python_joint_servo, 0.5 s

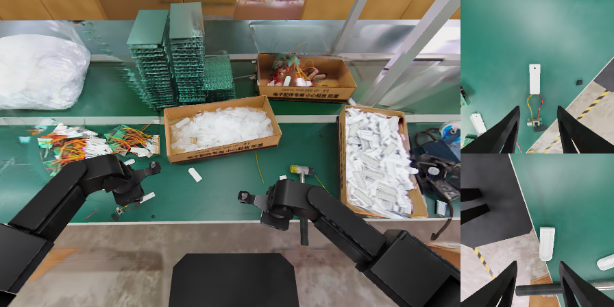R joints -7 21 43 -94 -17 32 83, 363 -102 69, 0 2 -100, 96 -28 0, 47. L joints 8 -35 -22 80 23 -46 -71, 429 310 67, 0 -1 -100, -86 -51 0, 42. Torso joints 0. Base. Camera 219 23 682, 50 -1 -87, 0 -100 1
right.servo_j([-0.120, 0.369, 0.748, -1.637, -0.297, 0.565, 1.441])
right.gripper.move(0.047)
left.servo_j([0.138, -0.618, -0.382, 1.398, 0.406, -0.798, -1.236])
left.gripper.move(0.042)
torso.move(0.000)
base.move(0.000, 0.000, 0.000)

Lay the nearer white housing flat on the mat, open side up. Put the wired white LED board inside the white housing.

right.servo_j([-0.134, 0.372, 0.780, -1.615, -0.288, 0.543, 1.417])
right.gripper.move(0.048)
left.servo_j([0.142, -0.618, -0.388, 1.380, 0.392, -0.800, -1.220])
